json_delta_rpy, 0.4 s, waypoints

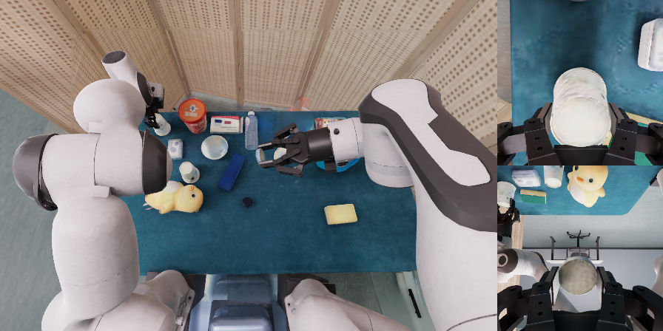R 376 -49 385, -6 90 -42, -100 -7 0, 37. L 660 414 74, 0 0 -100, -99 -16 0, 53. Camera 150 -13 871, 37 1 -93, 6 -100 1

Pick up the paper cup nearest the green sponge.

{"right": {"rotation": {"roll": 0.1, "pitch": 0.1, "yaw": 0.0}, "grip": 0.00}, "left": {"position": {"x": 10.1, "y": -1.4, "z": 41.9}, "rotation": {"roll": 0.0, "pitch": 0.1, "yaw": 0.0}, "grip": 0.15}}
